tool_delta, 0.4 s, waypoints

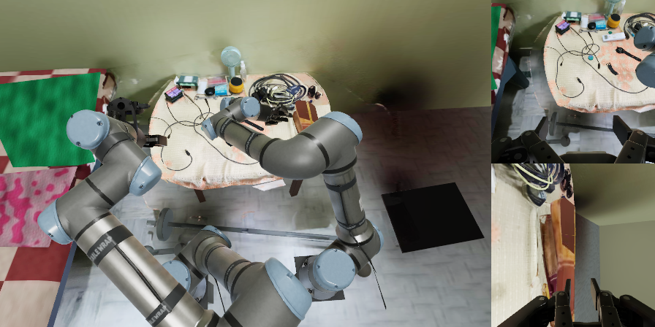R 180 938 779, 88 45 18, 45 -89 1, 31. L -313 670 456, -1 88 48, 100 0 3, 88. Camera 1077, -1 87 50, 100 1 0

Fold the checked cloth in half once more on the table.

R501504496500500500501
